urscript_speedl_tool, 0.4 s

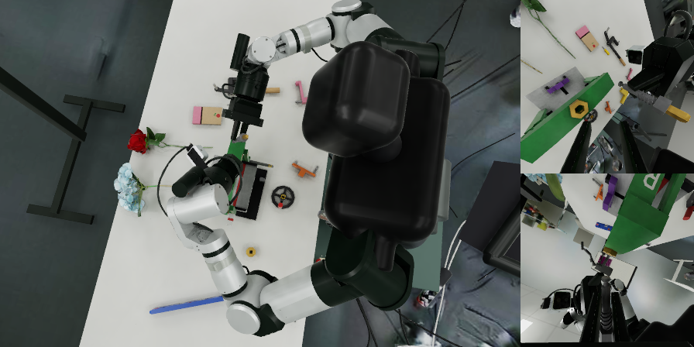R -60 927 317, -26 33 -91, 90 42 -10, 12. L -80 918 227, 22 80 56, 63 -55 55, 37. Camera 1250, 0 97 22, 100 0 0

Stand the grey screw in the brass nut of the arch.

speedl(in_tool([0.000, 0.000, 0.000, 0.00, 0.00, 0.00]), a=5) # right
rq_move(255) # right
speedl(in_tool([0.011, 0.059, -0.021, -0.13, 0.06, -1.12]), a=5) # left
rq_move(150) # left
